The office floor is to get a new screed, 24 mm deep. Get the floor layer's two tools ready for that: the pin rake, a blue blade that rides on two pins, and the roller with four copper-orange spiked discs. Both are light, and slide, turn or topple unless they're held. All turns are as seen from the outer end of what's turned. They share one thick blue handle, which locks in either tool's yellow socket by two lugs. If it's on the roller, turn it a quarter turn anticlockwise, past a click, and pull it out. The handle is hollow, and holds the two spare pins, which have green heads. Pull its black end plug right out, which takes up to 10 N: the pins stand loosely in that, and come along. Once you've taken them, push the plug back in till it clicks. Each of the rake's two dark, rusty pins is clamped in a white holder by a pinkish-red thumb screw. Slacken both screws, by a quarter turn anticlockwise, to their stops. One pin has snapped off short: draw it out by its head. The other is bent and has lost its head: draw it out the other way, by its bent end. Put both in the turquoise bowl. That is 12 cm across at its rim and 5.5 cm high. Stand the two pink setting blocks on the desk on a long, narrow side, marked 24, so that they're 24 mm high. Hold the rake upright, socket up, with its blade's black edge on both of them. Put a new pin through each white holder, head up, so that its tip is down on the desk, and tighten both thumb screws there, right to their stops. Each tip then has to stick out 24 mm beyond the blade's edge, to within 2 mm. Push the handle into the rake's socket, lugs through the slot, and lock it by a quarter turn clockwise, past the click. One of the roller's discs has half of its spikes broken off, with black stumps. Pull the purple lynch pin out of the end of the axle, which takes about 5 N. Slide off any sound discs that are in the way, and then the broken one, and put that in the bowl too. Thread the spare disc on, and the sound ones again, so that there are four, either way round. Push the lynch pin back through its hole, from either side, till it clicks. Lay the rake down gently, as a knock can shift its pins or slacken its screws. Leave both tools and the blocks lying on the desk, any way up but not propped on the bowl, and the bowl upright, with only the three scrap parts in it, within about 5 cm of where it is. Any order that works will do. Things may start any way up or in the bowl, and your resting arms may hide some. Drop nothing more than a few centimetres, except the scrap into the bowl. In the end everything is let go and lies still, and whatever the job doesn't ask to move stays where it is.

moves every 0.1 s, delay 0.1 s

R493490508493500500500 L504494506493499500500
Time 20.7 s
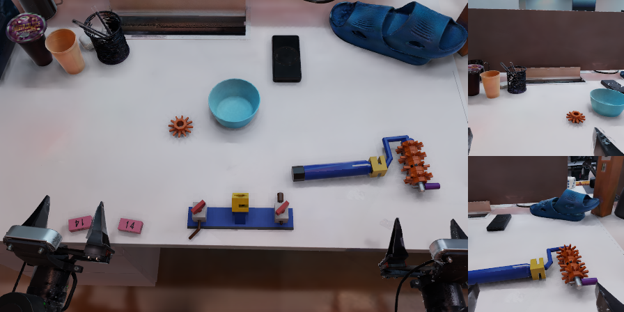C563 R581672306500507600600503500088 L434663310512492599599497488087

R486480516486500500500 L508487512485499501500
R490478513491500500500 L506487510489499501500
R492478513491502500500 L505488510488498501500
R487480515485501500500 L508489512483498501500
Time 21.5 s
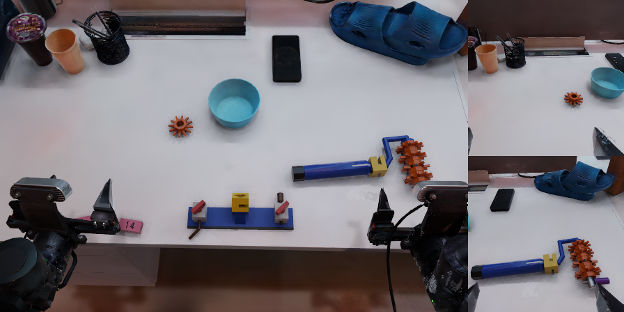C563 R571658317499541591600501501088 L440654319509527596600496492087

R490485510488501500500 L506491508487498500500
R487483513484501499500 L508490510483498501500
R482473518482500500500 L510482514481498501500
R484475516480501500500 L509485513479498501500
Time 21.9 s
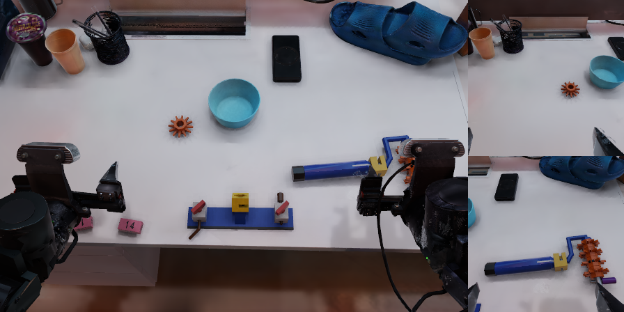C563 R565650323499556583600501501088 L443648323507545589600496495087

R484477514479501500500 L509487512479498501500
R484480512480500500500 L509488510479498501500
R490489505486500500500 L506494504486498501500
R492491503488501500500 L505495503488499501500
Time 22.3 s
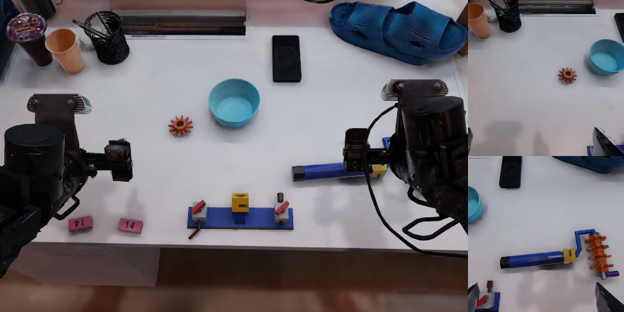C563 R559642330499573569600500501088 L446643328504564576600496498087

R492488504488501500500 L504494503488499501500
R491487506489500500500 L505492505489499501500
R494491502490500500500 L504495502490499500500
R497496499493500500500 L502498500494500500500
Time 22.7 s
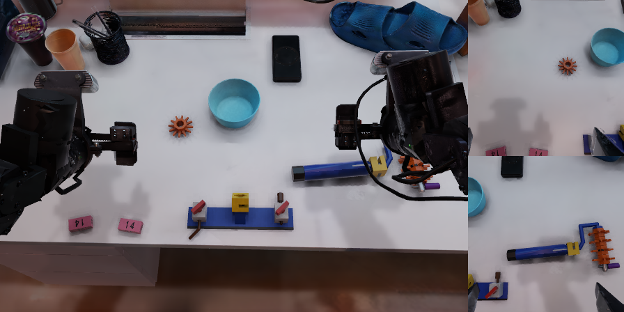C563 R556637333500580560600500500088 L448640331502573569600498500087

R499499497497500500500 L502497500494500500500
R501500496 L503495502493500500500
R501499497 L504495503493499500500
R501499498 L503496501493499500500
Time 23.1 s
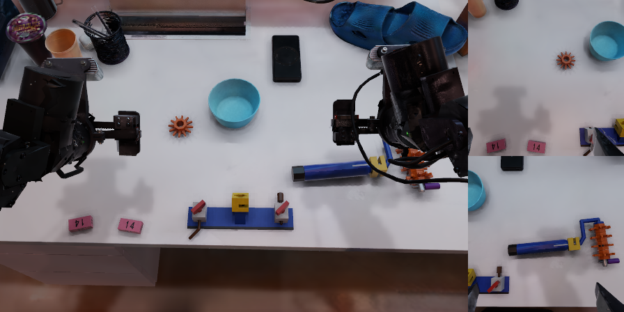C563 R556637333500582557600499501088 L449639332502578563600498500087

R501498498 L502496501493499501500
R500498498 L503496501493500501500
R500499498 L502498500494500500500
L501499498496500500500
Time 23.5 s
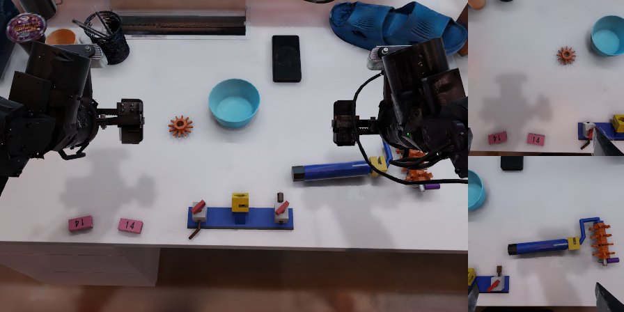C563 R556637332500583556600500501088 L450637334500583556600499501087

L500500497
L500500498
L500500498
L499500498
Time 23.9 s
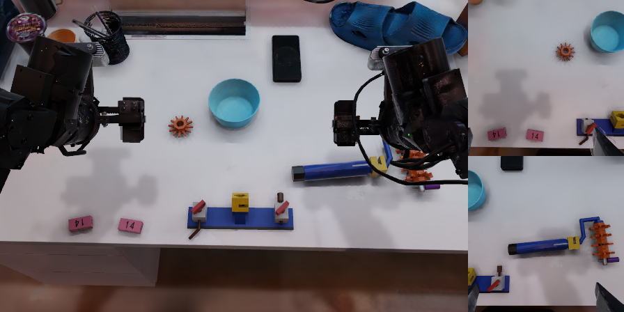C563 R556637332500582557600500501088 L451637333501584555600498501087

hold
hold
hold
R504512503498508502500
R508523506496515504500
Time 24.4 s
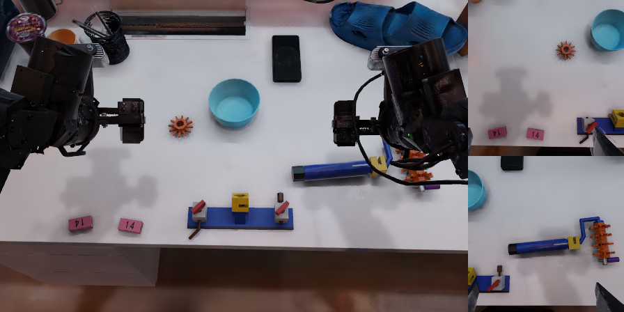C563 R556637332500583556600500499088 L450637333500584555600499501087

R511531509495520505495
R512532511495522505495
R512532511495522505494
R512531511495522505500
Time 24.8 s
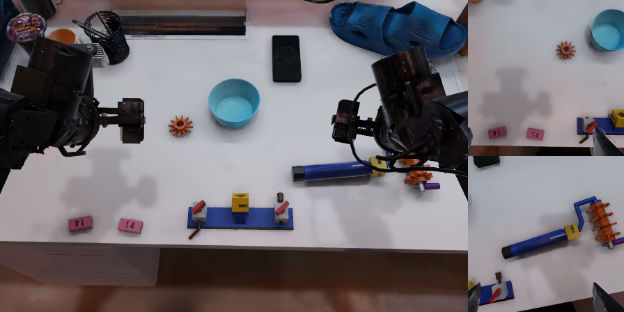C563 R559649334508587548596506474082 L450637333500584555600499501087

R512531510495522504495
R512532510496521504500
R513533509495521504495
R513532509495522504500
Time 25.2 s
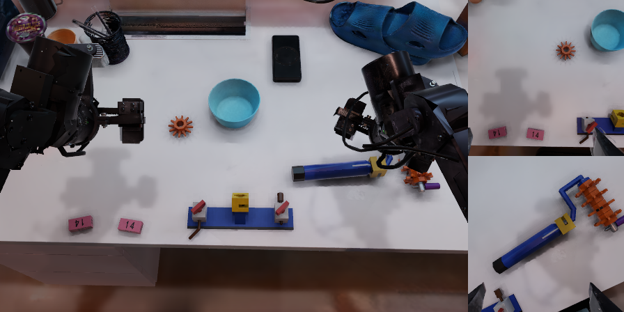C563 R563661337514591539586509449077 L450637333500584555600499501087

R513532509495522504495
R512532508495522504500
R512532508495521505495
R511533508495521505500
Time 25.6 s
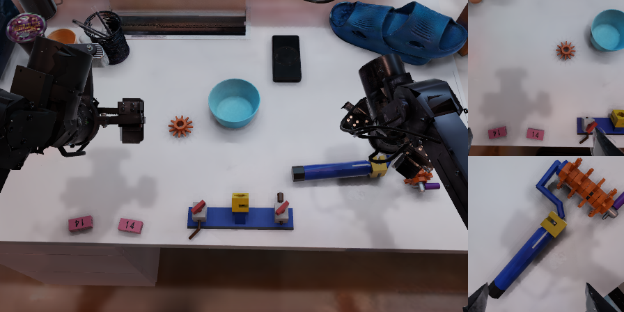C563 R567672340518594529569509428071 L450637333500584555600499501087

R511533508495521505495
R511533507494521505500
R511533507494521505495
R511532507495521505500
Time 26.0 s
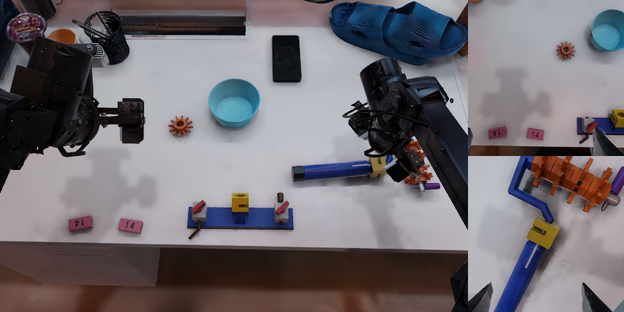C563 R570683343518597519550507414066 L450637333500584555600499501087

R507520504497514503500
R506517504497512502500
R506517505497512502500
R507520503496513503500
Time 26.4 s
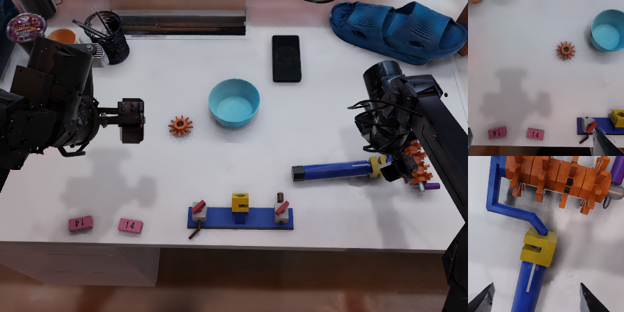C563 R573691345516598512533506406064 L450637333500584555600499501087

R506513501497509502500
R505510501498507501494
R504510501498506501494
R504512501497506501500
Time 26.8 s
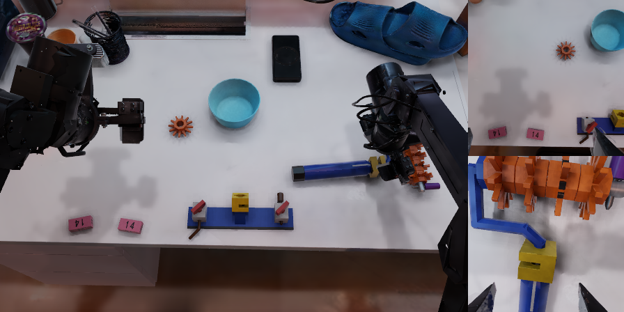C563 R574697346515599507521503402059 L450637333500584555600499501087

R504510501497506501500
R504509500498505501500
R504509499497505501500
R505509499497505501500
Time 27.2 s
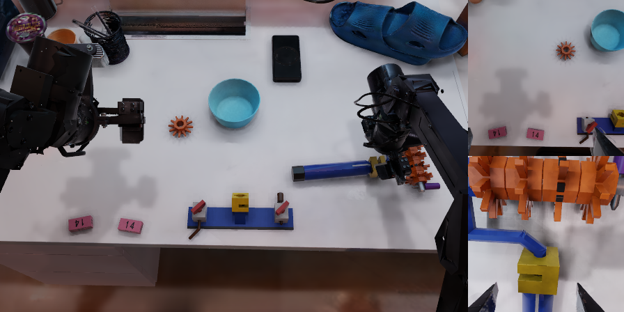C563 R575699347513599505515503401058 L450637333500584555600499501087

R504508499497504500500
R503504498498502500500
R502502498
R501502497
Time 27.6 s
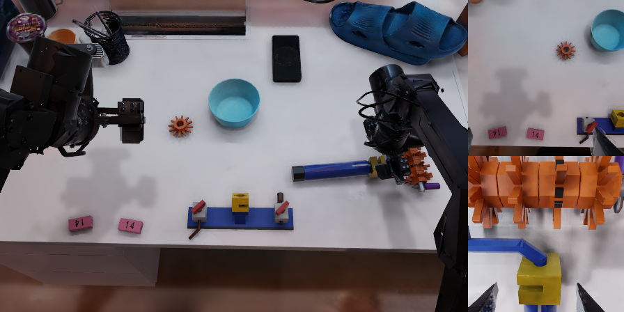C563 R576701347512599503512501401058 L450637333500584555600499501087

R502502497
R502502497
R502502497
R501501498
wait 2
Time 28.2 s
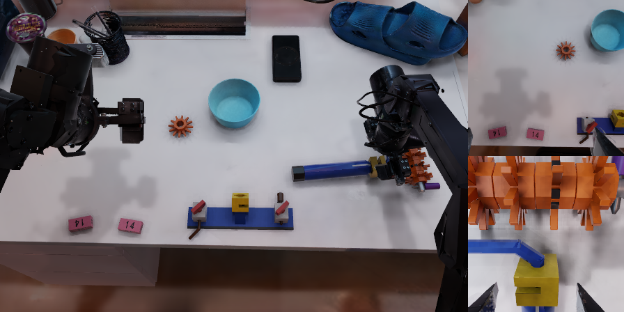C563 R576701347512599502511500401058 L450637333500584555600499501087

hold
hold
R499506501500501501500
R498511501500501503500
R498513501500501504500
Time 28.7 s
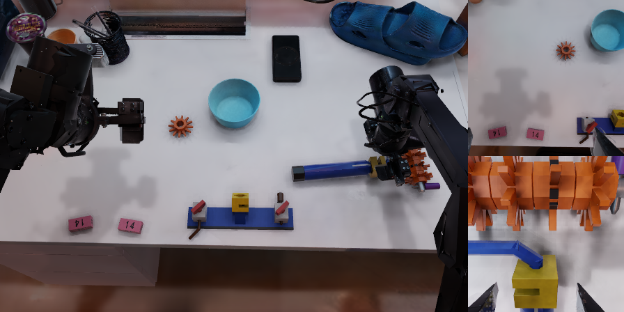C563 R576702347512599501511500401058 L450637333500584555600499501087

R498511502500501505500
R498506502500500504500
R498506501
R498507501
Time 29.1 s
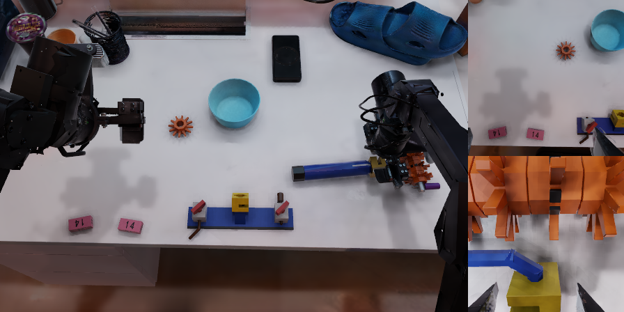C563 R576706347508600501510500400058 L450637333500584555600499501087

R499509501
R499507501
R499505501
R499503501501500500466
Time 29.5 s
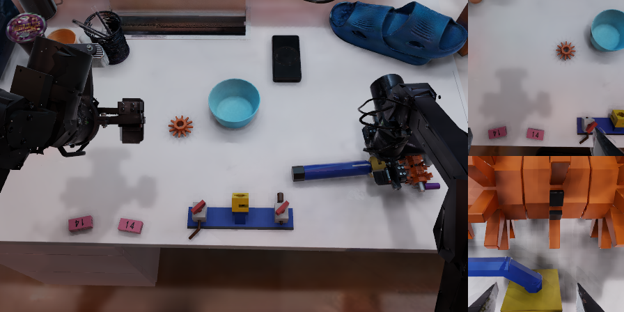C563 R576708347508600500510500400058 L450637333500584555600499501087

R499502501501500500466
R499501501501500500478
R500500501501500500491
R500500501501500500491
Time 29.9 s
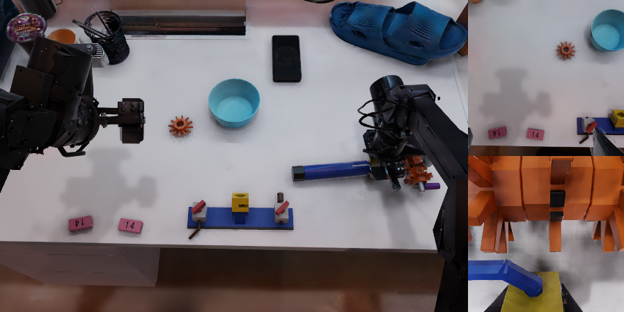C563 R576709347508600501510500400034 L450637333500584555600499501087

R500500501501500501491
hold
hold
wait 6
R499485501
